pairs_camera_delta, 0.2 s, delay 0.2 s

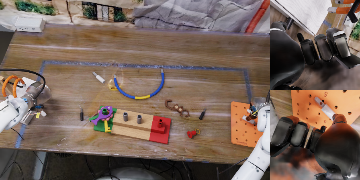R 500 108 1151, 0 52 85, -51 74 -44, 33, tips -2 -140 244, -2 -184 245, 9 -146 145, 33 -145 138, 48 -147 128. L -421 60 1178, -46 28 84, 39 -79 47, 33, tips -38 148 232, -37 190 232, -13 155 133, 7 158 128, 24 168 121. Camera 1105, 0 -52 -86

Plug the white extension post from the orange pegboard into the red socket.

R: position x=+8 y=+2 z=+2 rotation rx=+0.0 ry=+0.1 rz=+0.8 grip=+3 index index_x=+0 index_y=+0 index_z=+0 | L: position x=+0 y=+0 z=+0 grip=+3 thumb thumb_x=+0 thumb_y=+0 thumb_z=+0 index index_x=+0 index_y=-1 index_z=+0 middle middle_x=+0 middle_y=+0 middle_z=+0
